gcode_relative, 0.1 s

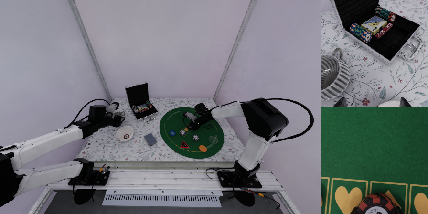R 345 -220 18, 29 34 -89, 75 -66 -1, 40. L 314 295 154, 79 -28 -54, -33 -94 0, 57. Camera -162 2 651, 77 2 -64, 1 -100 -1

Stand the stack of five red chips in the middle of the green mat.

T1 G91 G1 X0.0 Y0.0 Z0.0 A0.0 B0.0 C0.0 S26.8
T2 G91 G1 X0.0 Y0.0 Z0.0 A0.0 B0.0 C0.0 S57.5
